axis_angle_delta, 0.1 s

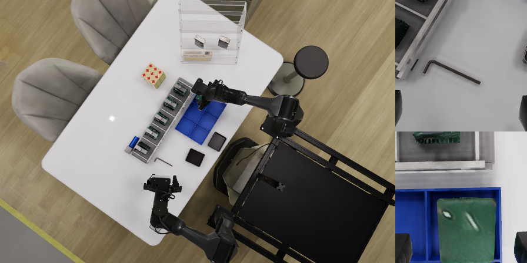R 432 -182 111, 35 2 -94, 4 -100 -1, 69. L 365 248 179, 33 -41 -85, -88 -47 -12, 79. Camera 326 31 1187, 3 -4 -100, -83 -56 0

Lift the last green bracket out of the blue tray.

right position: 0.9 -0.4 -3.9; rotation: -0.55 0.80 -0.24 2.0; gripper: 7.0
left position: 0.0 0.0 0.0; gripper: 8.0
